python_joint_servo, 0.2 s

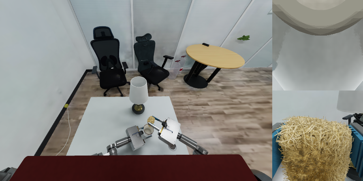R joints 84 -73 52 81 -33 29 -137, 293 -109 224, 56 83 -3, 82 -56 -7, 50. L joints -80 -97 148 -60 15 -8 -1, 273 -93 47, 40 -85 -35, -91 -42 -1, 72. Torso joints 263. Base. Camera 54 -5 798, 67 0 -75, -1 -100 -1
right.servo_j([1.473, -1.277, 0.900, 1.408, -0.571, 0.511, -2.393])
right.gripper.move(0.050)
left.servo_j([-1.394, -1.700, 2.587, -1.043, 0.270, -0.137, -0.014])
left.gripper.move(0.072)
torso.move(0.263)
base.move(0.000, 0.000, 0.000)

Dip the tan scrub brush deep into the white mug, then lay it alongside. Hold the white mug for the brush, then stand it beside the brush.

right.servo_j([1.521, -1.175, 0.799, 1.559, -0.597, 0.201, -2.181])
right.gripper.move(0.022)
left.servo_j([-1.396, -1.704, 2.584, -1.030, 0.269, -0.146, -0.014])
left.gripper.move(0.058)
